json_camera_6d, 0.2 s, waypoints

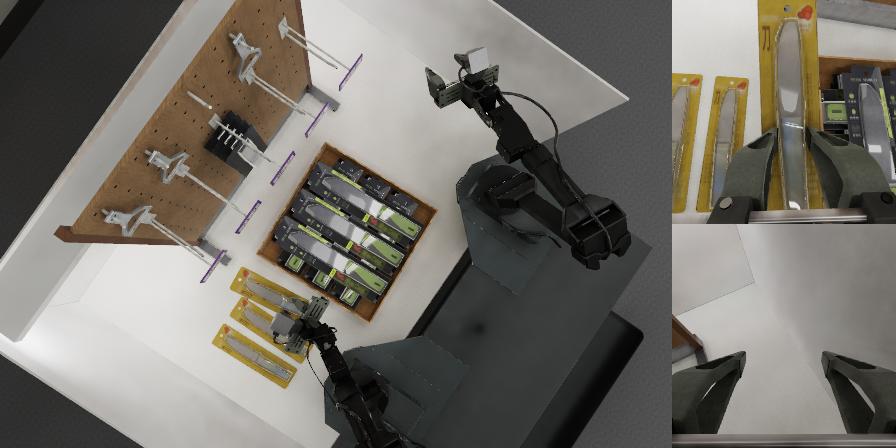R 247 -361 1184, -41 -69 60, 89 -44 12, 69. L -114 207 1290, -48 -36 80, 51 -86 -9, 28. Camera 1436, 0 -5 -100
{"right": {"position": [0.247, -0.361, 1.184], "rotation": [-0.181, -0.579, -0.795, 0.892, -0.437, 0.116], "gripper": 0.069}, "left": {"position": [-0.114, 0.207, 1.290], "rotation": [-0.715, -0.361, -0.598, 0.506, -0.858, -0.086], "gripper": 0.028}}

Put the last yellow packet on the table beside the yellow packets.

{"right": {"position": [0.247, -0.361, 1.184], "rotation": [-0.180, -0.579, -0.795, 0.892, -0.438, 0.116], "gripper": 0.069}, "left": {"position": [-0.115, 0.229, 1.331], "rotation": [-0.753, -0.434, -0.495, 0.505, -0.863, -0.012], "gripper": 0.000}}
